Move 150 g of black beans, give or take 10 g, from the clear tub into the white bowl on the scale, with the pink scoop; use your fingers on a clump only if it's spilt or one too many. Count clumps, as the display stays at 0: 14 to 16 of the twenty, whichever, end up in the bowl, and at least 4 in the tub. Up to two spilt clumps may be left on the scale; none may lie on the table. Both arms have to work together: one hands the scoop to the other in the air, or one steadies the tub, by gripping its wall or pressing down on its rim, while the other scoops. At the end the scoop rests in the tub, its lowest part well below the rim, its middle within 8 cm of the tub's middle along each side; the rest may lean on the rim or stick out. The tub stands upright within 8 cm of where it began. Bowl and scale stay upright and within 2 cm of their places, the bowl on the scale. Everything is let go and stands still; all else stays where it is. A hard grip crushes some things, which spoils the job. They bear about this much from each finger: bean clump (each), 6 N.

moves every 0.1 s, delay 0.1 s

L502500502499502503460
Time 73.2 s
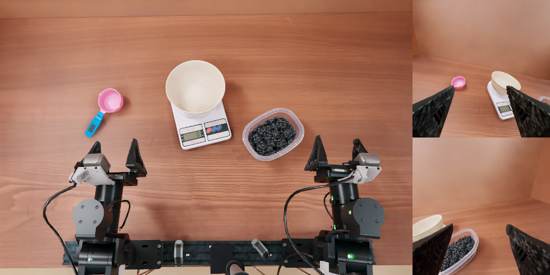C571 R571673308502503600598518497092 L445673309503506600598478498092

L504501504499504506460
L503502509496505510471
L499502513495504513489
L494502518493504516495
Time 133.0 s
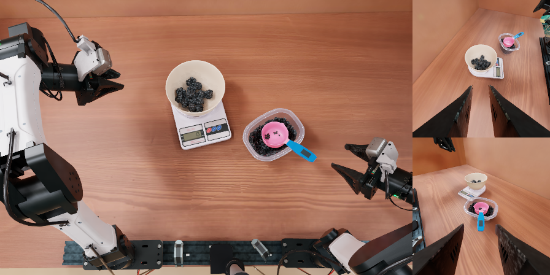C571 R572676299430543557564502577055 L447665342574562525532500405030

hold
hold
hold
hold
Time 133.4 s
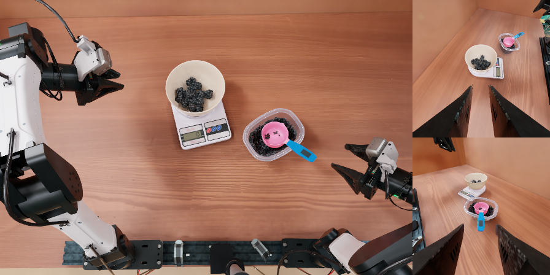C571 R572676299430543557564502577055 L447665342574562525532500405030

done
